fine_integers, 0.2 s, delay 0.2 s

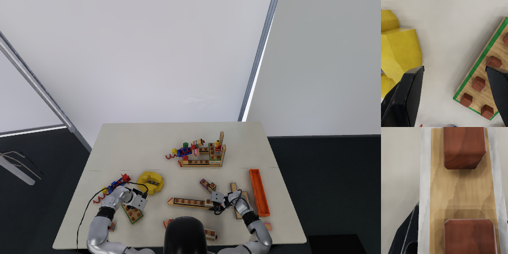R 281 -126 24, 9 71 -70, 99 -14 -1, 31. L 303 239 70, 20 -22 -95, -84 46 -28, 55. Camera -64 -9 1015, 67 -3 -74, -4 -100 0
28133,-12624,2428,-18877,-16380,-7797,3134,30270,23884,7017,-15399,26325,-4574,5481

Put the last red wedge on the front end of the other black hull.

28240,-12441,1889,-19655,-15717,-8072,1910,27905,33690,8291,-9321,25791,-319,5572
